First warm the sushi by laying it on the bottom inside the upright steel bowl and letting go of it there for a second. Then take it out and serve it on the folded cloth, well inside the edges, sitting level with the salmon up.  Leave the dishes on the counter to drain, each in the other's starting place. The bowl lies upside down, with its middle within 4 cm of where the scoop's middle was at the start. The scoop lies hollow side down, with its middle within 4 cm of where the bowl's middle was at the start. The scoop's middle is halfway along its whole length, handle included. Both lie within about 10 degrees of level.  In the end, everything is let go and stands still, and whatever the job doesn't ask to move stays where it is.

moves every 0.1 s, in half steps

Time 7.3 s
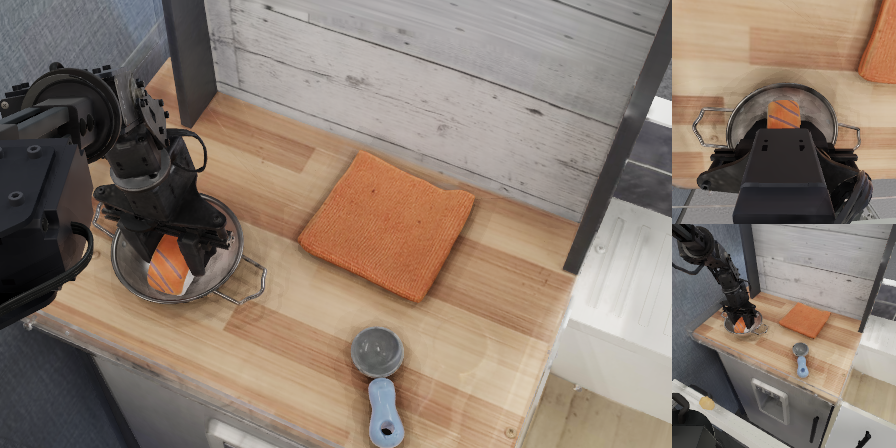C557 R470647340511599496407512534036

R500504498498500500508
R500504498
R500504498
R500504498
R500492498502500506500
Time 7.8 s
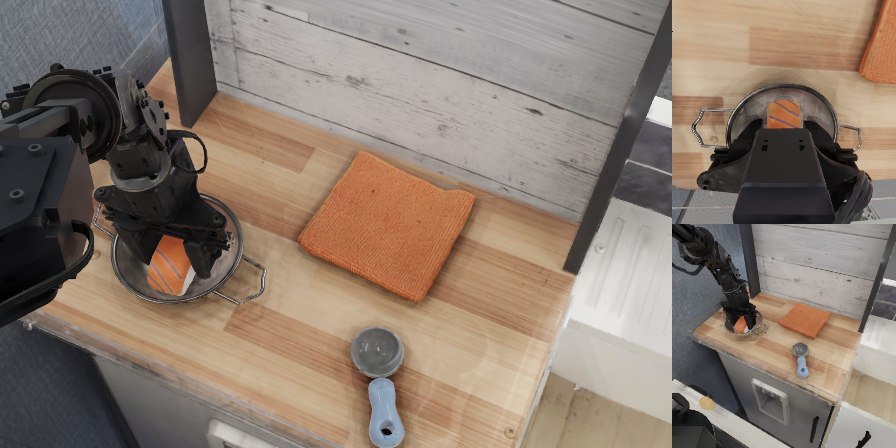C557 R470647340511599496407512534041

R500476500505500514500
R502470500507498519500
R504466502509498519500
R504478500505498510500
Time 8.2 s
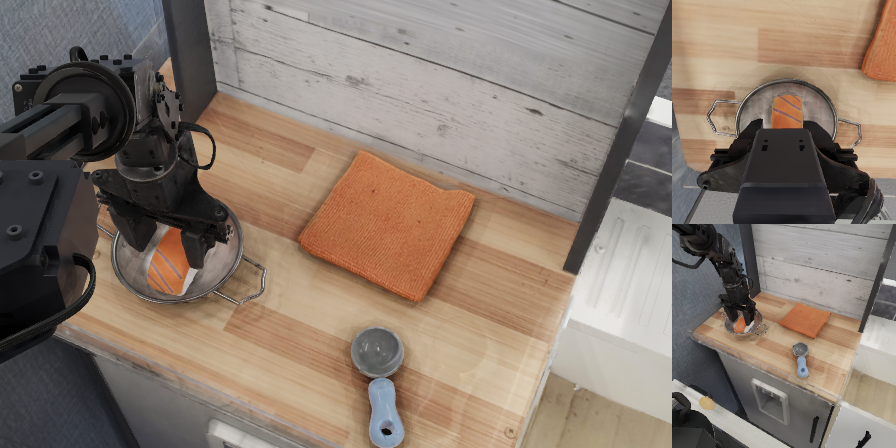C557 R469643340501600500407501536041

R506490498
R502496498
hold
R504496498
R502496498
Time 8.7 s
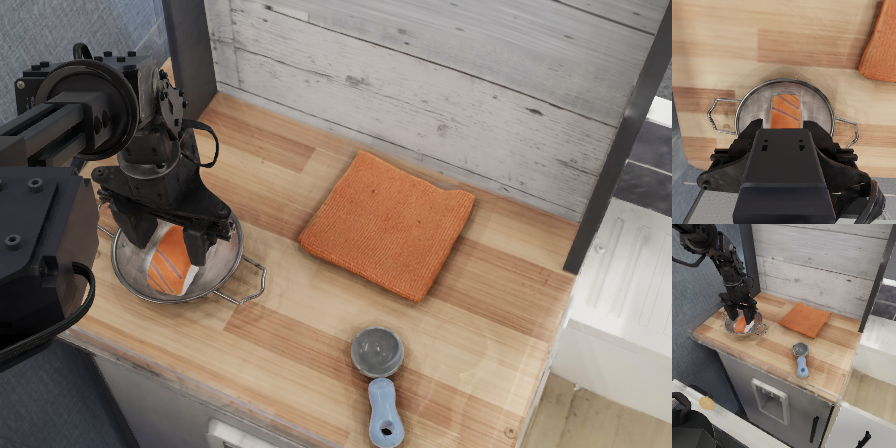C557 R469642340500600501406500535041

hold
hold
hold
hold
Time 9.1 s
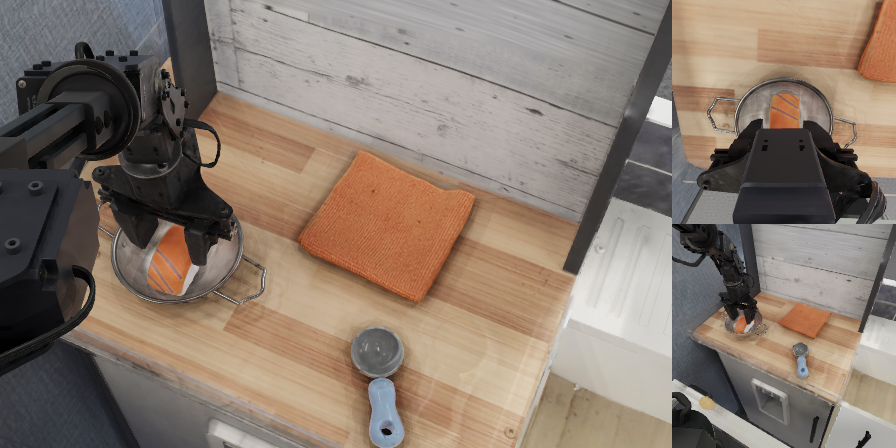C557 R469642340500600501406500534041

R500516500
R500532500
R500536500
R500534498
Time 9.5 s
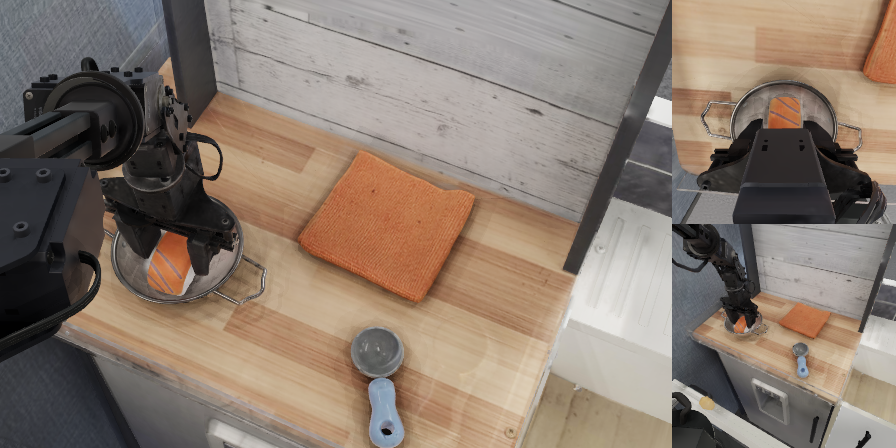C557 R469645340500600501406500534041

R500520500500500500474
R500510500500500500474
R500506502500500500486
R500506502500500500487
R500504502500500500487
R500504502500500500487
R500504502
hold
R500504500
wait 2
R500488506
R499474512
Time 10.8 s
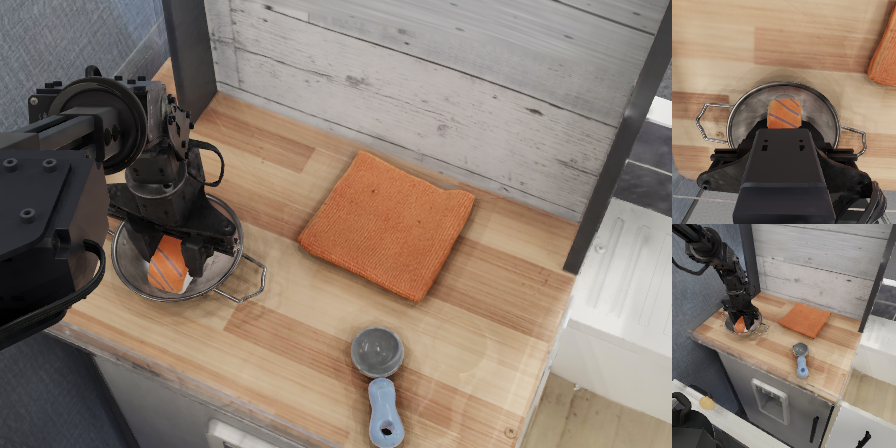C557 R469647340500600500406500534029

R503440508
R506406504
R549424515506500498490
R591458524508500499490
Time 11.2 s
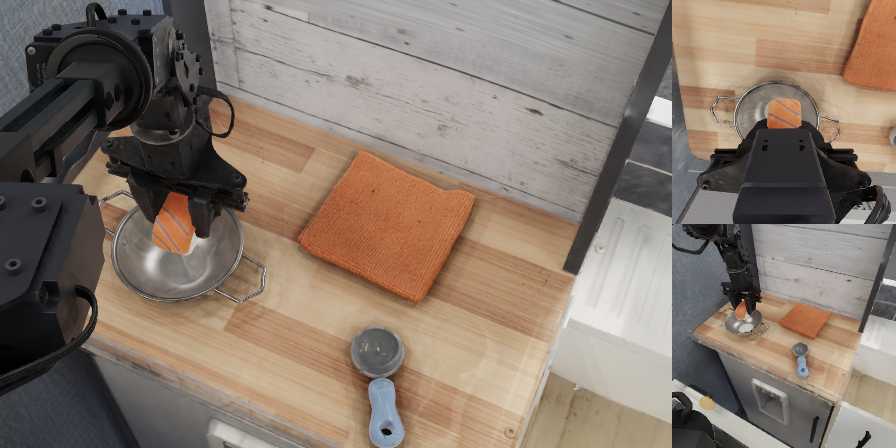C557 R475635342500600500405500532029

R617490520504506498490
R617506520
R615514520
R613518520
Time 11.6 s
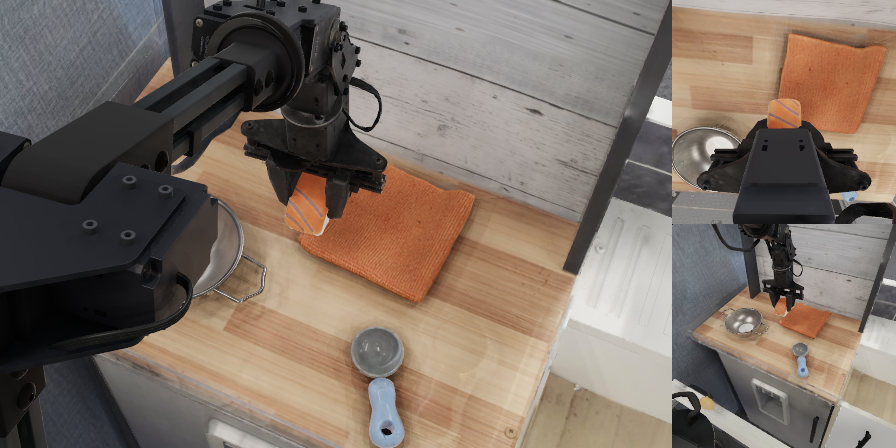C557 R497638347501600501406500533029

R591530514
R568540509
R532538504
R510528503
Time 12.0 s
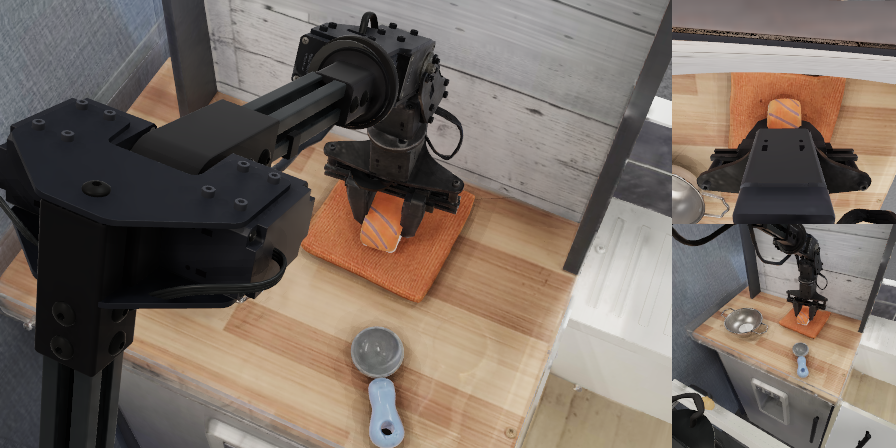C557 R508646348500600499406500535029

R502508502500500500514
R500500500500500500514
R500498500500498500510
R500492500
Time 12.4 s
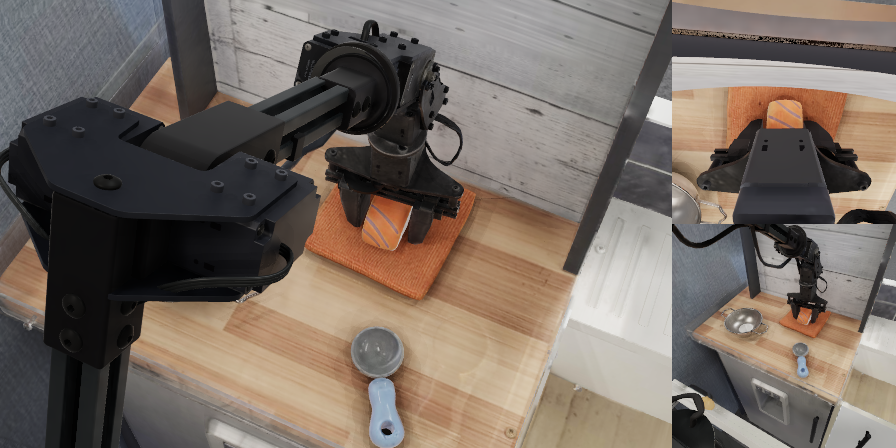C557 R508647348500600499406500535041

R500490502
R500492502
R500492502
R500494502
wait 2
R504476504
R503454510
R503434488506494496500
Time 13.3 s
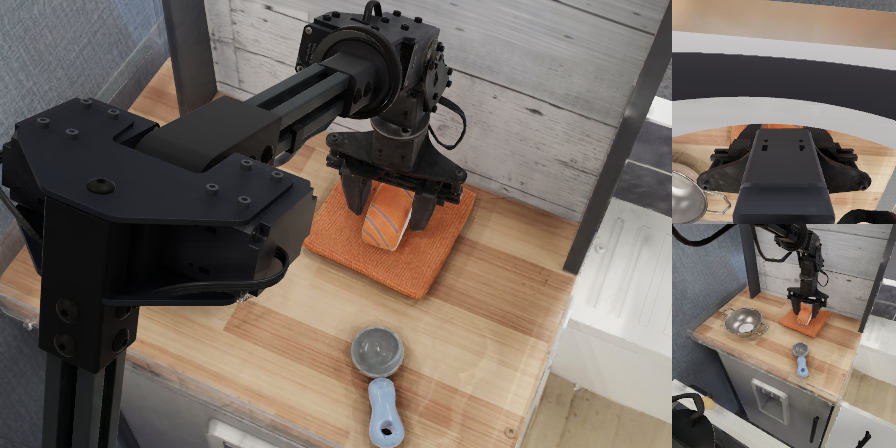C557 R509642349500600499406500533041

R501426462513486493500
R497450426508474495500
R497478404502466496500
R497496396502464494500
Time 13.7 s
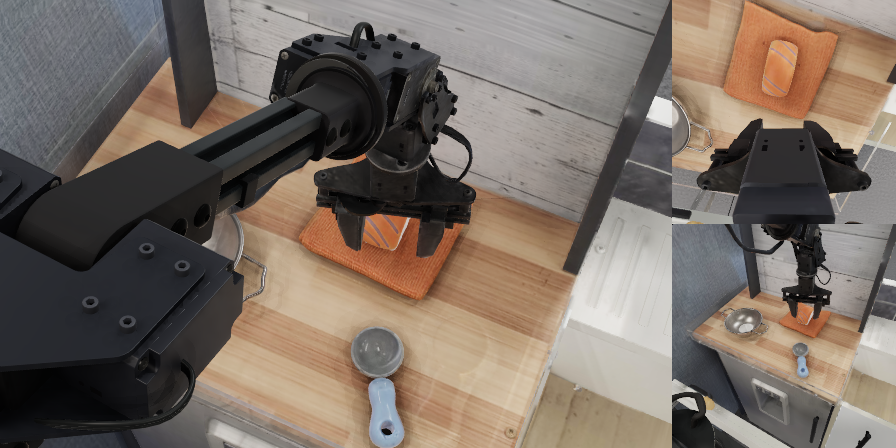C557 R508635334502600503401502511041

R495498395504462494500
R493506395500470496500
R495512397498476496500
R497528430494486502500
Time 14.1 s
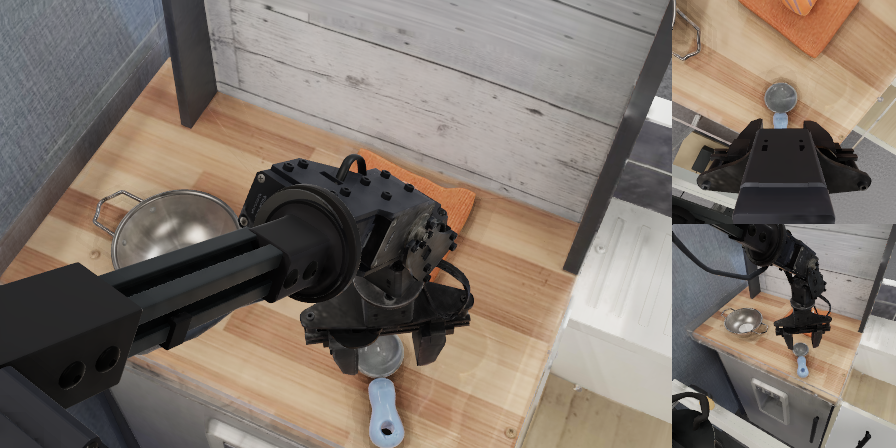C557 R506637314503600503401503488041

R501536460489498507500
R501524484494500506500
R499512492
R500504498
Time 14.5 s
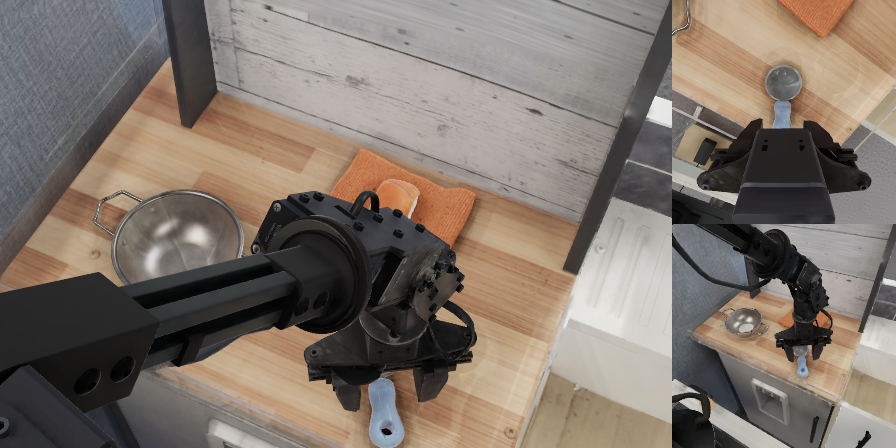C557 R506640310501600500401501488041

hold
hold
R500526500
R500550500
R496552496
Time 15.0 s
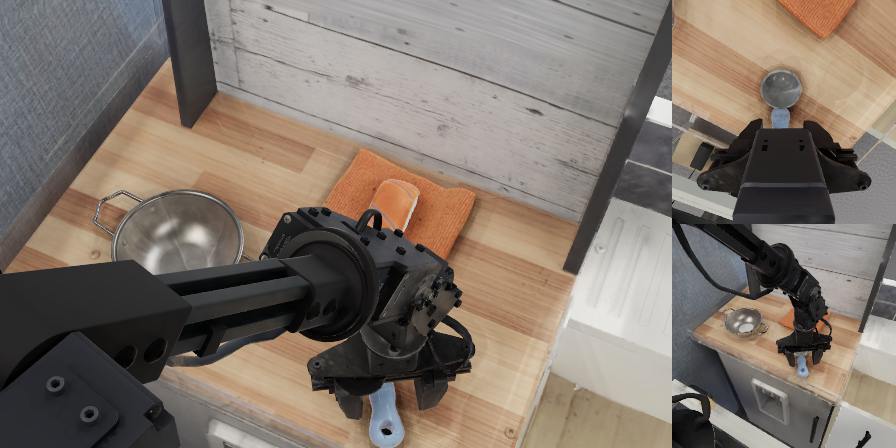C557 R507646311501600501401501488041

R496540498
R496520500498498502467
R496508498498498502467
R498502500498498502480
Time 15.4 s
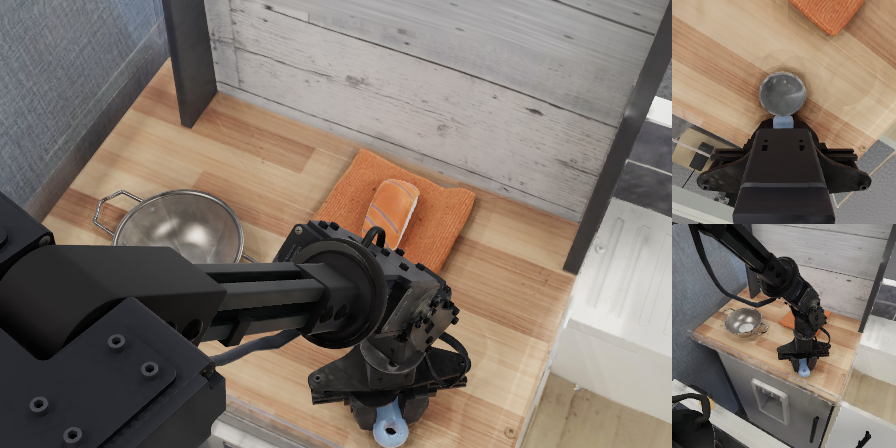C557 R507649310501600500401501488021

R498502500500500500488
R500502500500500500488
R498502500498500502488
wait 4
R504480506
R505456510
R516472531
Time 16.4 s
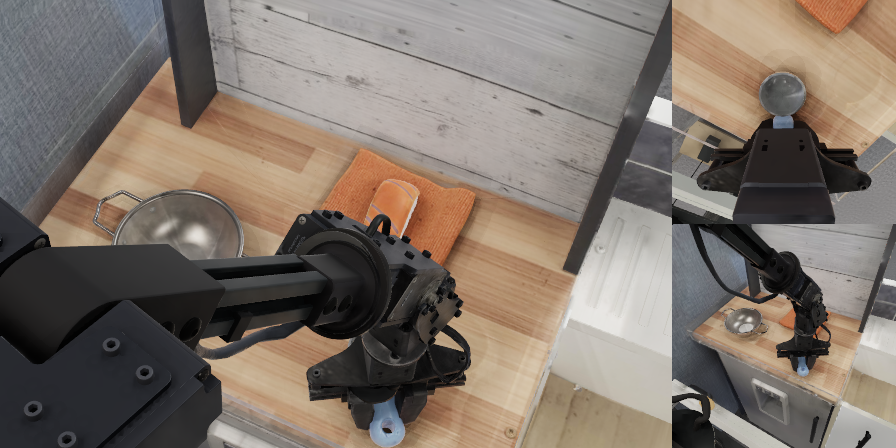C557 R507647311498600498401498487021

R527496550504500494490
R516516535
R503530514
R502516504502502498520
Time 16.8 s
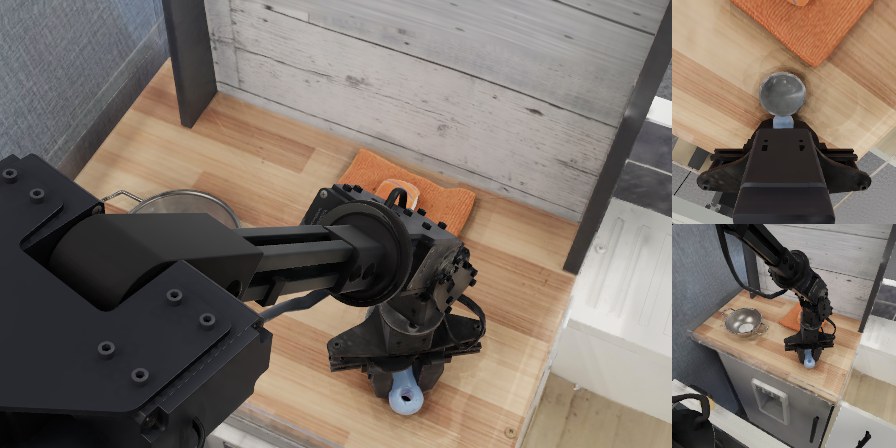C557 R509649316499600499401499485023

R502504502500502498520
R502500502500502498514
hold
hold
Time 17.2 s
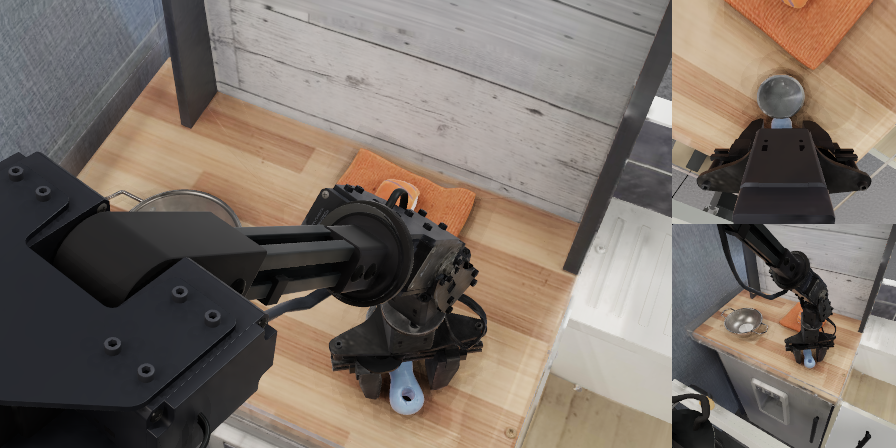C557 R510650316500600499401500485039

hold
hold
hold
hold
hold
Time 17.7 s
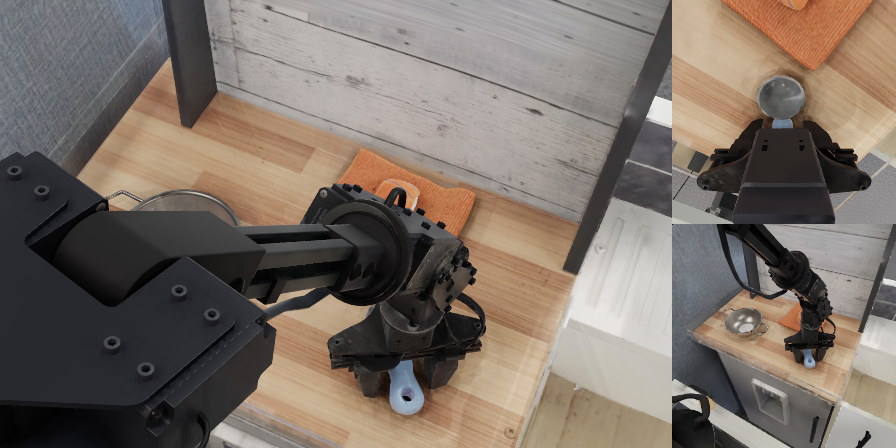C557 R509650317500600499401500486039

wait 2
R502478502512498503500
R502460502522496507500
R508448499537490513500
R519446493547490517500
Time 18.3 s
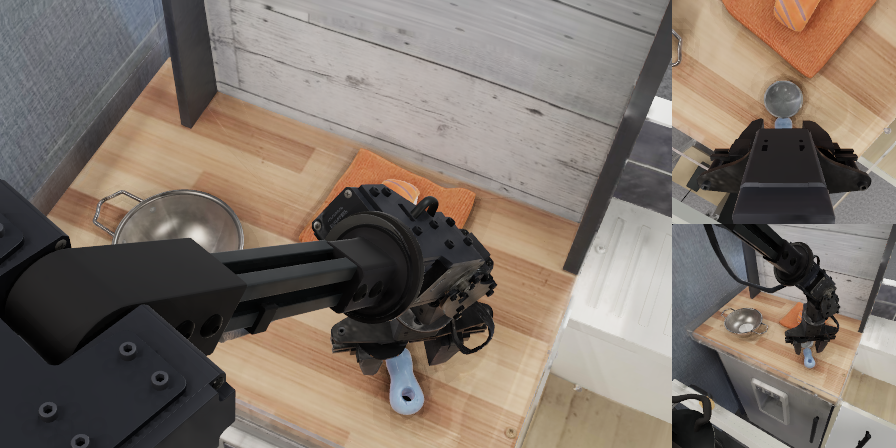C557 R509643319492598519402495482039

R533452486553496514500
R539462485556498508500
R547472481556502500500
R554480480557506494500
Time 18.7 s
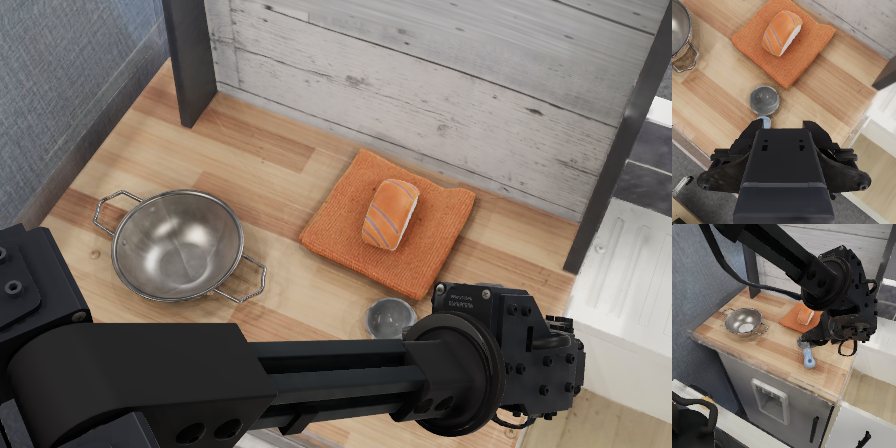C557 R517635318487582556403500478039

R537508480538508499500
R519534485520506505500
R505528492510500507500
R500512494
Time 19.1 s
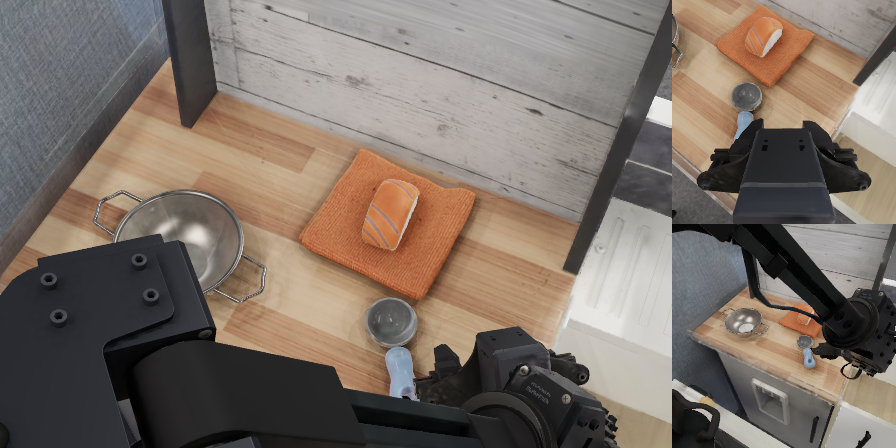C557 R521638317487573567402500482039

hold
hold
hold
R480500495
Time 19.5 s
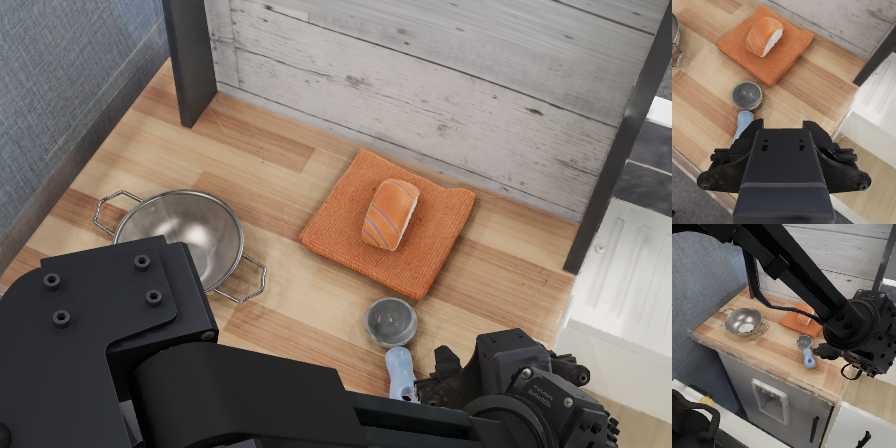C557 R520638316487573567402500481039

R462498491
R451502489
R450498493
R464518498
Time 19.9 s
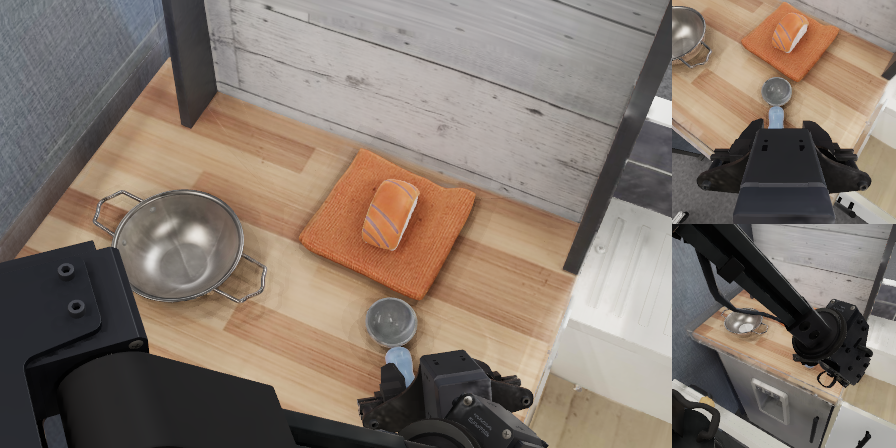C557 R511639314486572568402498482039

R480536507
R491540509
R492540505
R494522504498498500470
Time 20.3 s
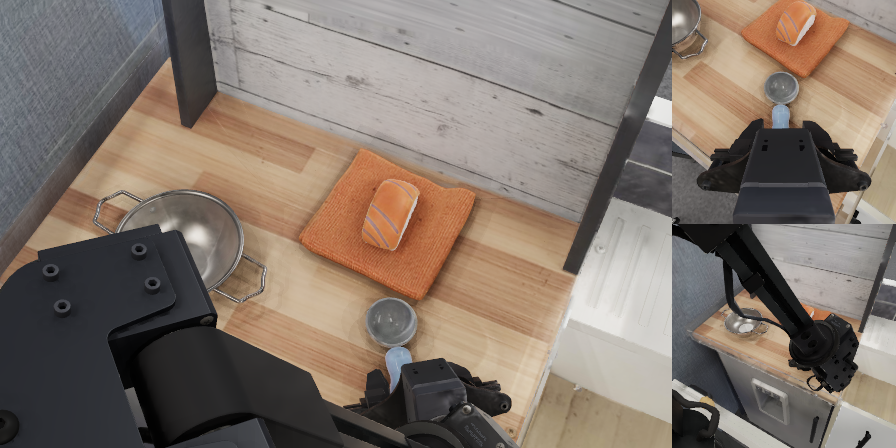C557 R510645315487572568402500482034

R494510502498500500470
R498502502500500498483
R498502500498498500489
R498502500498498500489
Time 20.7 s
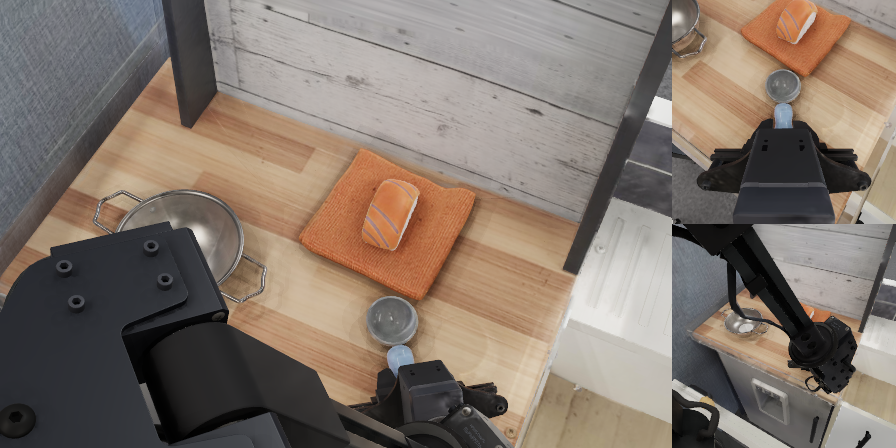C557 R510646316488572569402500482022

R498500500498498500489
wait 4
R500482502506514504490
R500464502509530511490
R502454502516554535490
R508450507523570552490
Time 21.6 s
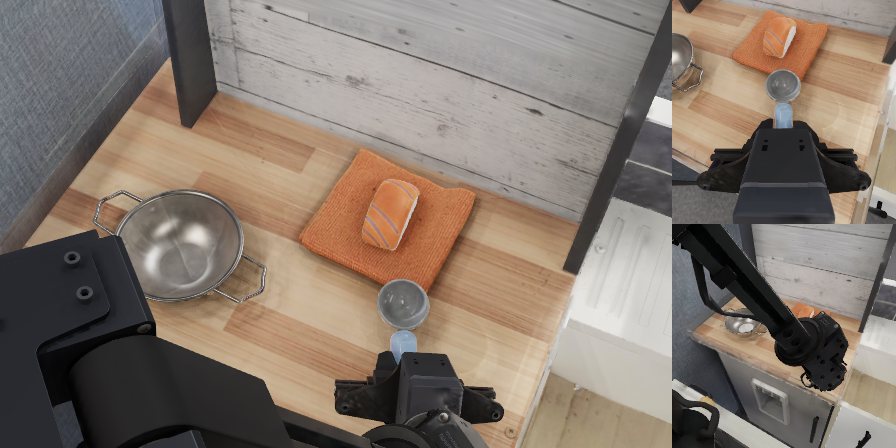C557 R510640317494567574401484506022

R509458509524574562490
R513464511526570566490
R517470515527564568490
R517474517529562572490
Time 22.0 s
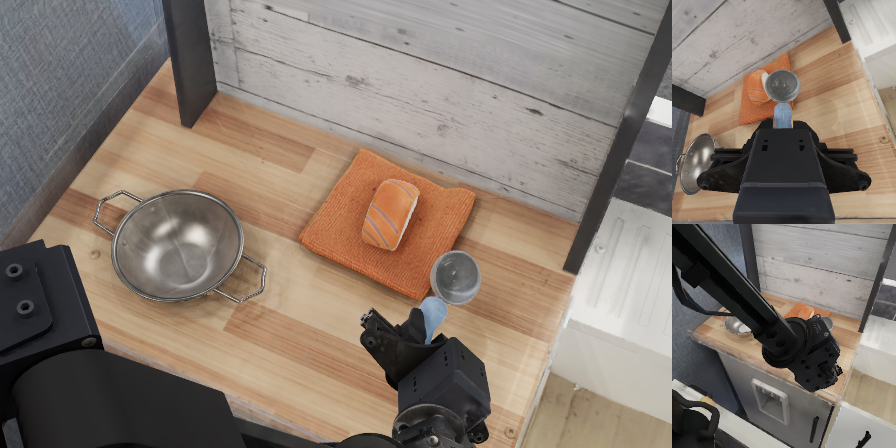C557 R514632321506553585434438543022

R517480519531558574490
R517486519531554576490
R515490521531550580490
R514492523533548580490
